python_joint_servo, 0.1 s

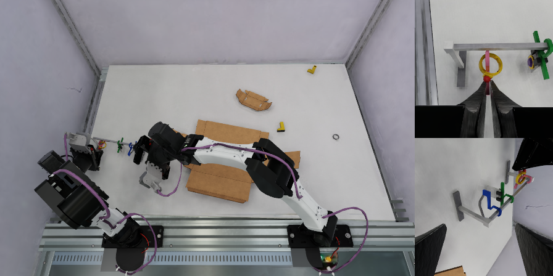R joints 64 133 106 -13 -21 -98, 261 277 92, 1 80 -61, 16 60 79, 85. L joints 50 87 28 20 56 35, 296 458 54, 91 -20 -35, -21 -98 1, 4. Camera -167 21 946, 50 4 -87, 0 -100 -4
right.servo_j([1.110, 2.317, 1.845, -0.222, -0.360, -1.707])
right.gripper.move(0.085)
left.servo_j([0.876, 1.512, 0.483, 0.341, 0.979, 0.602])
left.gripper.move(0.004)

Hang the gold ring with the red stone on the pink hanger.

left.servo_j([0.851, 1.531, 0.502, 0.367, 0.960, 0.574])
left.gripper.move(0.000)
